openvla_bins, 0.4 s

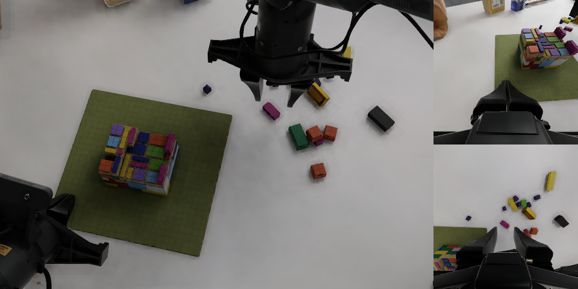R 73 -65 725, 2 46 89, 98 15 -10, 34. L -184 73 709, 23 -38 90, 96 26 -14, 0. Camera 688, -2 -40 -92

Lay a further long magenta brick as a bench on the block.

129 129 128 129 151 180 89 128 128 128 128 128 128 0
